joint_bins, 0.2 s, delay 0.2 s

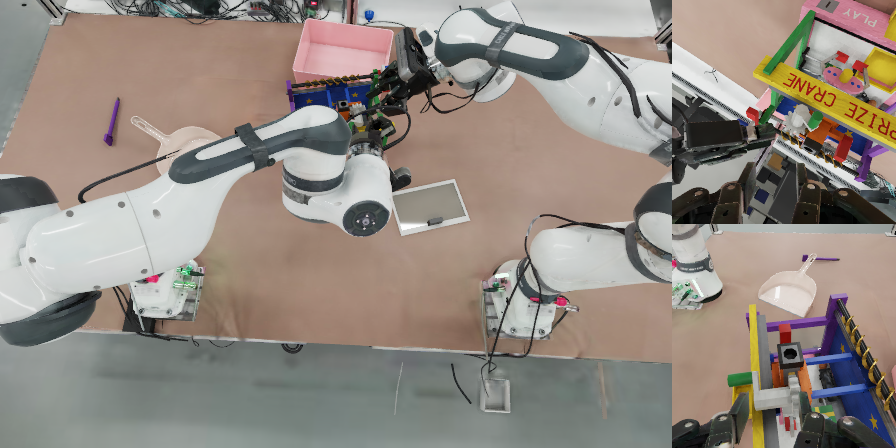R joints -2 -11 41 -131 67 133 -98, 374 -54 340, -6 72 -70, 100 9 1, 42. L joints 15 -30 -89 -118 33 129 52, 265 -30 398, 84 -1 -55, -30 83 -48, 34. Camera -207 10 1090, 32 1 -95, 5 -100 1

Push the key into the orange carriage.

127 133 117 115 156 110 94 127 105 130 163 123 110 138 135 104
